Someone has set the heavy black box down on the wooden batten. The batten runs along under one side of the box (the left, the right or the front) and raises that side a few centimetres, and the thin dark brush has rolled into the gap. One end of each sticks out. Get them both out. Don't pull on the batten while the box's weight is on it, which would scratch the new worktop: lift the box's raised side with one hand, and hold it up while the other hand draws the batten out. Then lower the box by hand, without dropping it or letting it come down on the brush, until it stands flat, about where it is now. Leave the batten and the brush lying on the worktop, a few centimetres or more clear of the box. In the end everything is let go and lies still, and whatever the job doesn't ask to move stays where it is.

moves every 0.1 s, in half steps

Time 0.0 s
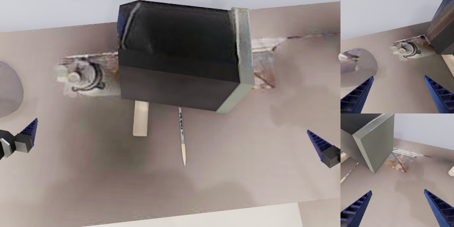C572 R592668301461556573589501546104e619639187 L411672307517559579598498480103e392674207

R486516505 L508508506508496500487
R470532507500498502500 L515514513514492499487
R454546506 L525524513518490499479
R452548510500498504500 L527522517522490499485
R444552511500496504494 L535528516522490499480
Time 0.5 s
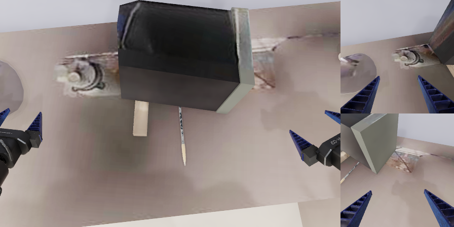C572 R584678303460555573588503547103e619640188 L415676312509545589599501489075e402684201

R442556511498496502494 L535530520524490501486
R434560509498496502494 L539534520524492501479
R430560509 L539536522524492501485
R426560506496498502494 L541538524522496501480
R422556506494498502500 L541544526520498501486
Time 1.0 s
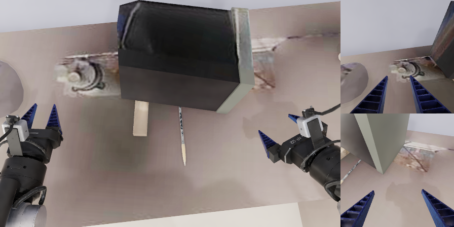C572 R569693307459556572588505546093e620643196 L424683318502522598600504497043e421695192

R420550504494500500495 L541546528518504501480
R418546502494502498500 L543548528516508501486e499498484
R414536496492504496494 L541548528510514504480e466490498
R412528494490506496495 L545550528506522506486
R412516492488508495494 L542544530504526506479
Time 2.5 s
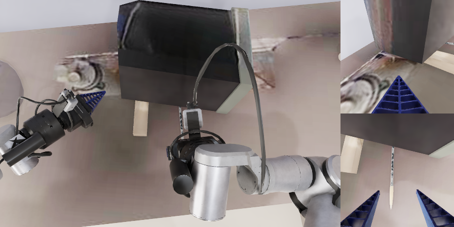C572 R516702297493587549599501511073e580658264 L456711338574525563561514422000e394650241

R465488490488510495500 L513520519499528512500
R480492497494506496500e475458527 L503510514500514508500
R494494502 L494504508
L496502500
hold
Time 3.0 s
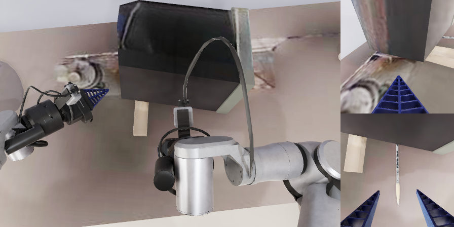C572 R512701296497589545600500507073e575651270 L457712340578529556553516417000e401650248

hold
R500516508500500500481 L523504513
R501532514500500500481 L547506524
R503548516500502500471 L559502525
R501552518500504500480e510486502 L551498526
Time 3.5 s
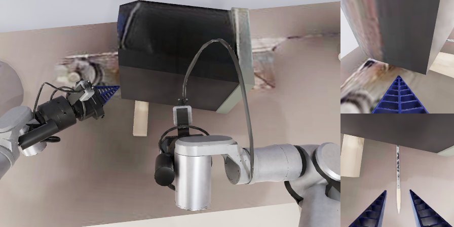C572 R512708299496589546600501507042e576653269 L466714343578529555553516417000e405652250

R503550516498502498479e508478506 L537488518
R505540522500500498487 L523478513
R501534518500500500489 L512474505
R503532514500502500494 L508472502
R500520508500500500490e498490504 L508468502
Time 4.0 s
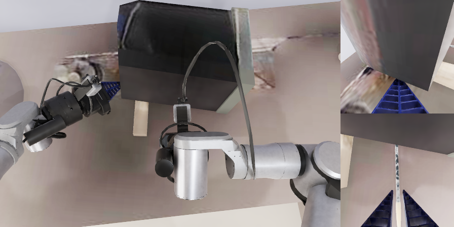C572 R512717303497589546600501506019e577652269 L469711345577531556554516417000e406650252

R500510500498500498492e498482506 L512460503
R502500502500500498484 L514464503
R500502500500500500487 L518468505502504494500
R515500485500492500495 L520468505502504494500
R531498470500484500500 L520468507504504494500
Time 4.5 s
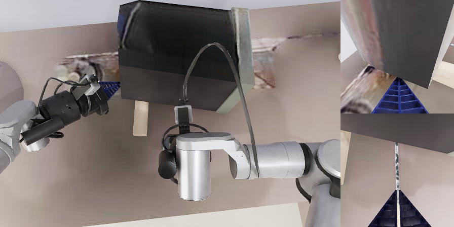C572 R514717302496589545600500510006e581648268 L468711345576533556554516417000e405648251

R548498458500474500496 L520468507504502494500
R556498451500468500496 L520468507504502494500
R567500447498464500496 L520468505504502494500
R571502446498460500496 L520468505504502494500
R576502452500458500496 L520470507504504492500
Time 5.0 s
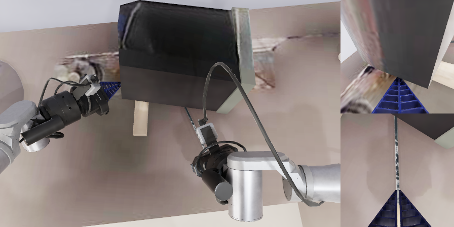C572 R531717290481589542591500542006e604638254 L468710345576533556554516417000e404648251

R576500456500456500496 L518472507504502494500
R574502462498456500496 L516472505504502494500
R571502469498458500496 L514472505504502494500
R563502481500464500496 L512476507502502494500
R557502487500470500496 L510478508
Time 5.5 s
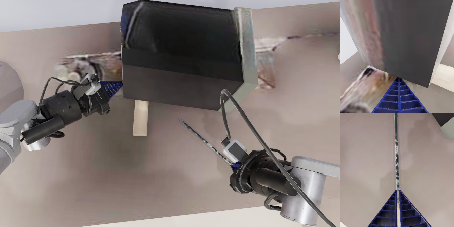C572 R547716282466589530566500575006e617619234 L469710345577531555553515417000e405648252

R544504492498474500496 L508480506
R536504496500478498496 L508480506
R520502501500490500515 L508480506
R508502502500500500515 L508482506
R494468508500502500521 L508484506
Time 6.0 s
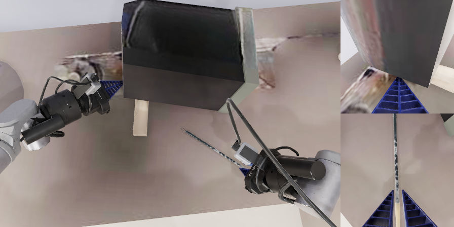C572 R553716281463589525557501582021e617615231 L469709345577531555553515417000e405648252

R485436515500502500512 L508484506
R446430537504514500515 L506484506
R414444544502528500510 L506484506
R386464544504536502511 L506486504
R378478546506544502507e434618625 L506486504
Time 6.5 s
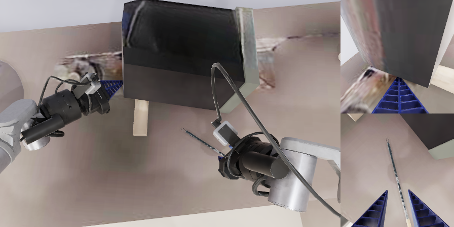C572 R536704291471589535576499565042e610622244 L469709345578531555553515417000e405648252

R368488538504546504510e396630635 L506486504
R366488537504546506507 L506486504
R374492534506546502509 L506486504
R373496528506546500506 L506488504
R375502524506546500508 L506488504
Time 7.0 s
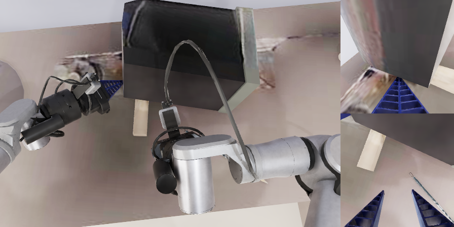C572 R502703299488587548597500524057e574643272 L469709345578531555553515417000e405648252

R377502524508548500506 L506488504
R393502519506542500506 L506488504
R409502518504536500500e370476498 L506488504
R453502512504522500500e432474499 L506488504
R488498507 L506488504
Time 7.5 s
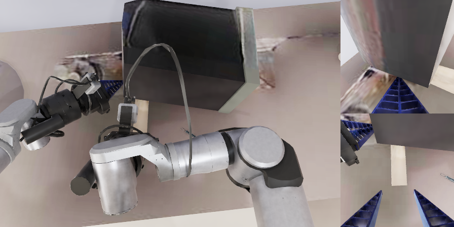C572 R480703302502585553600500495063e542643275 L469709345578531555553515417000e405648252

L506488504
L506488504
L506488504
L506488504
L506488504
L506488504
L506488504
L506488504
L506488504
L506488504
L506488504
R501518514 L506488504
R503538526 L508486504502500494500
R507550528498500500494 L508484504504500490500
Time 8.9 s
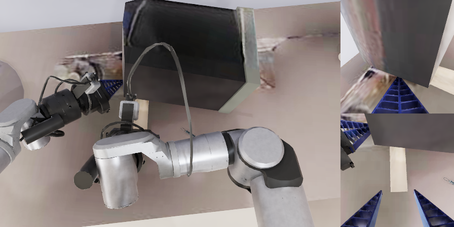C572 R481708306502584554600500495063e542644275 L470708345578529555553515417000e405648252

R505548526498500500494e506496502 L508486504503500486500
R503542524498500500493e500490502 L506492502501500486500
R503532524 L502494502501500486500
R503520512500500498484 L502492502501500488500
R502510500500500498486 L502492502501498488500
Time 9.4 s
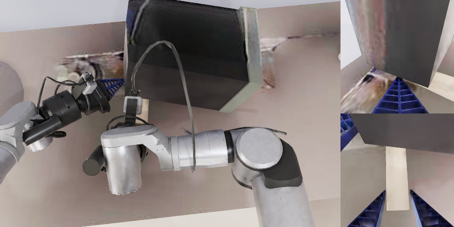C572 R481716311503585553600500495046e543644275 L471706345581520556555511417000e407653251

R498506496500498500476 L504494502500498490500
R498504498500500500482 L504494500500500492500
R498504496498500500487 L502494500
R498504496498500500487e500492502 L502496500
R498504496498500502487e500492502
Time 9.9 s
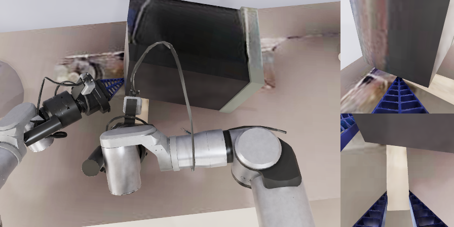C572 R481716311503585553600500495038e542644275 L471705345581517556555509417000e408654251

R500504498
R500504496
R500504496
R500504496
R500504496
R500502498
R500502498
R500502498
R500502498
R500502498
R505500476500496500490
R508498456500492500490
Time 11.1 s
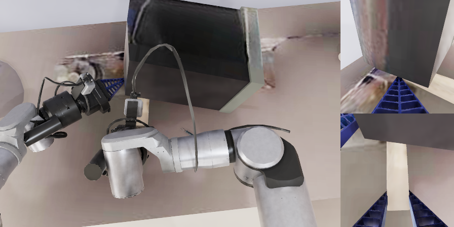C572 R482716309501585553600501496038e545643275 L471705345581517556555509417000e408655251

R517498435500484498490
R524498427500480500490
R532498418500470500490
R538498416500462500490 L502498500
R542498420500456500490
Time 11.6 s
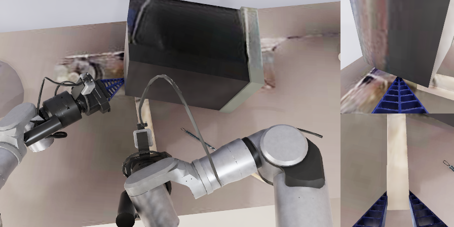C572 R490716289489585552598500522038e557643276 L471705345581517556555509417000e408655251

R542498426500452500490e572478499
R537498440500454500490e572476495 L504498500
R532498452500454500490 L504498500
R523498469500460500490 L504498500
R517500479500468500490 L504498500
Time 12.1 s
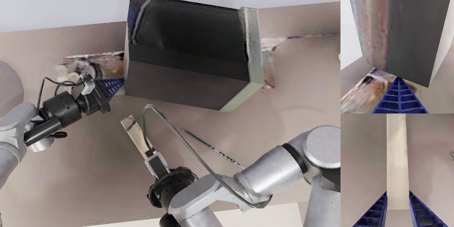C572 R498716276469585543581500558038e574638274 L471705346581516556555509417000e408655251

R510498490500484502490
R504498498
hold
hold
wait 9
R500500502502500500519 L502506500
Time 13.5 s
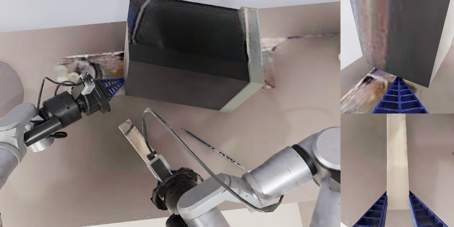C572 R498716275467585541579501562040e577636273 L471705346581516556555509417000e409655251

R500498502502500500519 L502512500500500502500
R496470506500500498518 L500520498500500504500
R491442512500500500507 L500524498498500506500
R483422525504498502508 L498528498498500508500
R485422521502498500506 L500528498498500510500
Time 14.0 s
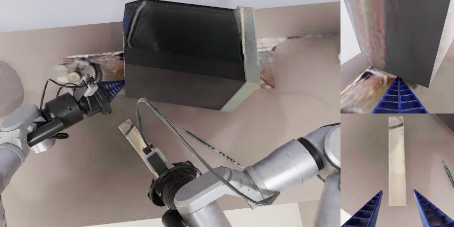C572 R497705277468586540578500562064e576629274 L471710346580520556555510417000e410656252

R483422523502500502508e500466500 L500526498498500510500
R483424525502502502506e500474498 L500522498500502508500
R491458514 L502514500500502506500
R494484510 L500510500500500506500
R502500504 L498506500
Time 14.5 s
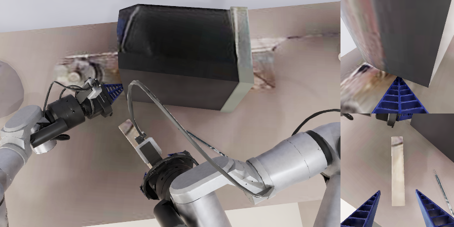C572 R494693280467585541578501562070e576623274 L470716345579526556555513417000e411657252

L496500500
L492500500
L490502500
L490502500
L490502498
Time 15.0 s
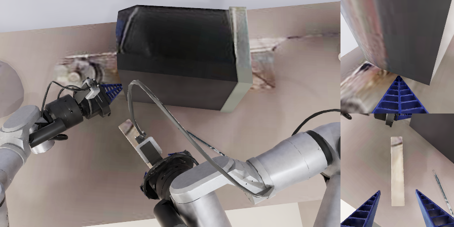C572 R495693280467585541579500562070e576623274 L469716345579526556554514417000e411657252

L490500498
L490498498
L488498499
L475532489496500506500
L463532488496500506514
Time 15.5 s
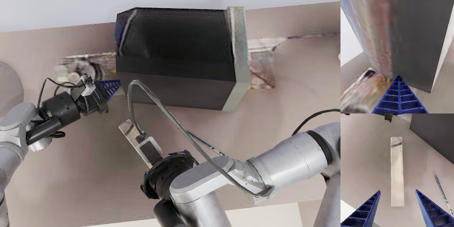C572 R495693281467585541579500562070e576623274 L468710346581520555554513417002e410656252

L451532488494498510506
L441514477495498512513
L440496467495498512510
L442482463494498510526
L446478459494500510520
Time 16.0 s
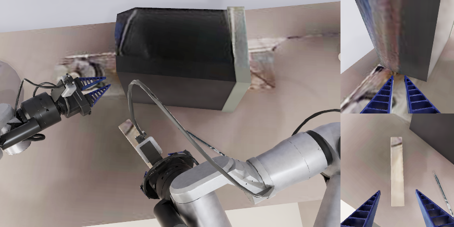C572 R495693281467585541579500562070e576623274 L457701342580523556554514417029e399648247

L446484463496500510525
L448490464496498510516
L463512476494498510508
L479528487494498508500
L485540489494498508500
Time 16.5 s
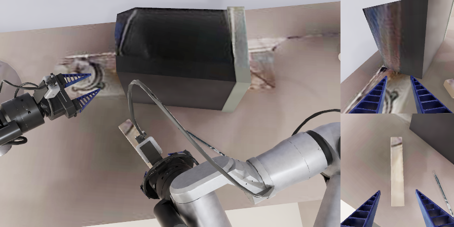C572 R495693281467585541579500562070e576623274 L452693338580523555553515417048e392640242

L482540491494498508500
L480540491494498508500
L480540491494496508500
L486526495496496504500
L494514496
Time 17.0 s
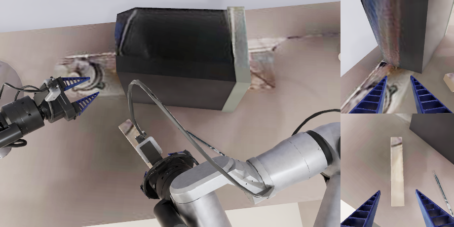C572 R495693281467585541579500562070e576623274 L450697337579527556554515417048e392640242

L496510498
L496506498
L498504498
hold
hold
